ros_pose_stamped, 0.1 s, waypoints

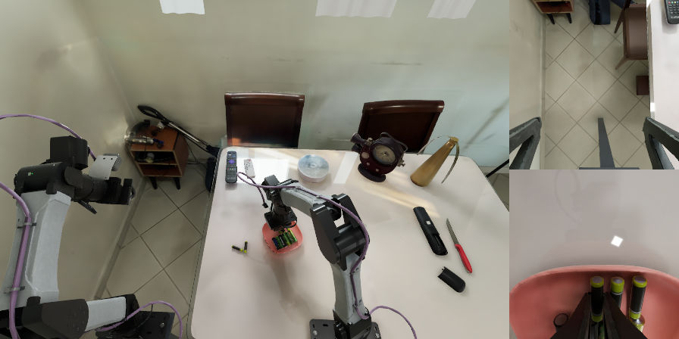R 334 -125 22, 0 0 -100, 43 -90 0, 10. L 277 356 305, 48 1 -88, -1 -100 -2, 90. Camera -109 -49 885, 64 2 -76, 4 -100 0
right_pose: {position: {x: 0.3336, y: -0.1253, z: 0.0217}, orientation: {x: 0.976, y: 0.218, z: 0.001, w: 0.002}}
right_gripper: {position: 0.0096}
left_pose: {position: {x: 0.2770, y: 0.3561, z: 0.3052}, orientation: {x: -0.968, y: 0.008, z: -0.250, w: 0.007}}
left_gripper: {position: 0.0896}

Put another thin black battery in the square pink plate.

right_pose: {position: {x: 0.3336, y: -0.1254, z: 0.0217}, orientation: {x: 0.976, y: 0.219, z: 0.002, w: -0.002}}
right_gripper: {position: 0.0129}
left_pose: {position: {x: 0.2769, y: 0.3562, z: 0.3052}, orientation: {x: -0.968, y: 0.008, z: -0.250, w: 0.007}}
